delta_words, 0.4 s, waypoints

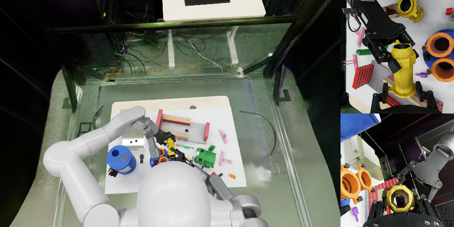R -11 1063 283, -77 2 64, 22 -93 29, 44. L -28 1052 340, 52 84 -15, -85 48 -22, 52. Camera 1229, -2 90 43, 100 2 0

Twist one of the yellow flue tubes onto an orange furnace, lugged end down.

R left 21 up 32 away 6 tipnear 21 ccw 4 tipright 5 close 44 L left 34 up 44 away 2 tipnear 4 ccw 10 tipright 1 open 1
